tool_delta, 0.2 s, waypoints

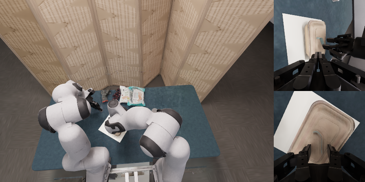R -150 1121 447, -2 100 1, 100 2 3, 36. L -292 1051 528, 70 61 -37, 55 -79 -28, 1. Camera 1223, 1 82 57, 100 -1 0

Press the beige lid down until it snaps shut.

R505527444498499501499 L500500500500500500499
